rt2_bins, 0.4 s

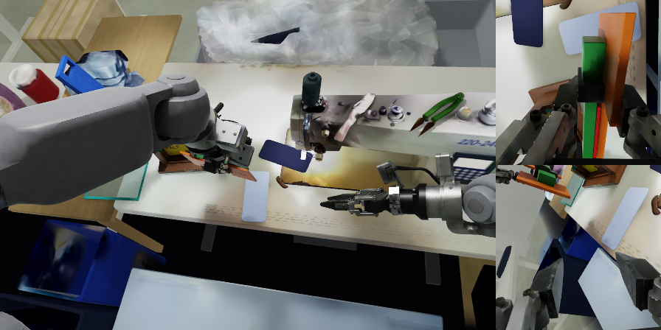R 413 -45 161, 10 93 -35, 54 -34 -77, 51. L 484 174 197, 16 -6 -98, -95 27 -18, 25. Camera 154 -2 870, 44 18 -88, 8 -98 -16

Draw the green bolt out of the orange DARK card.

0 133 138 129 148 157 125 112 106 91 108 126 117 102 255
